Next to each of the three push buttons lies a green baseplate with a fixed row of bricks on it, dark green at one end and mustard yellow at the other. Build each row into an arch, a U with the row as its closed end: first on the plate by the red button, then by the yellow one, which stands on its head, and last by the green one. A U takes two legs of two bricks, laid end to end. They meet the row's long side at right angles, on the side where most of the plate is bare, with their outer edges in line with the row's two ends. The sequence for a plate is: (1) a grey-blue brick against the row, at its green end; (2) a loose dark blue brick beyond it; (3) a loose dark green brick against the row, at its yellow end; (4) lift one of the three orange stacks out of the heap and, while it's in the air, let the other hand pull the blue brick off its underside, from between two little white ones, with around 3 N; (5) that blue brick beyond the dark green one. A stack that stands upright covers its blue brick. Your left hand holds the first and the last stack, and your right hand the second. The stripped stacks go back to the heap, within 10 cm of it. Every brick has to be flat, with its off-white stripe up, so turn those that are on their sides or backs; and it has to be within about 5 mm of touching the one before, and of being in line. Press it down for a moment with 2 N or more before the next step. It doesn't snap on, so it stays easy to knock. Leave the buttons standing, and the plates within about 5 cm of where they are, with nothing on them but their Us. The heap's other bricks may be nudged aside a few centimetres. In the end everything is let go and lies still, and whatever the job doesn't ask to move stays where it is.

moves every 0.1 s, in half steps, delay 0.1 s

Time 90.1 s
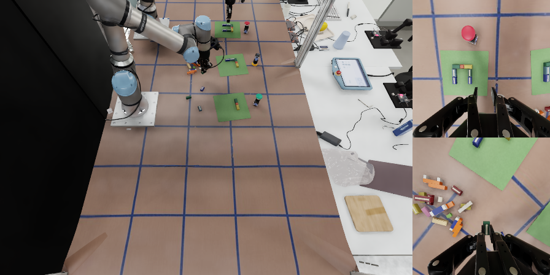C562 R500740498500600500560500420015 L536726601500600500498500400035

R708506613500570500500
R708512613500570500500
R692534604500566500500
R678554595500560500500
R635556572500546500500
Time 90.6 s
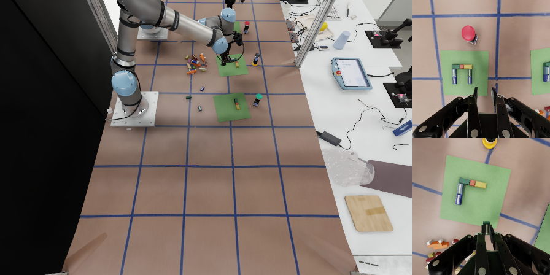C562 R531743514500600500528500404015 L536726601500600500498500400035

R597552553500534500500
R560536533500520500500
R533522519500512500500
R517512511
R508504505
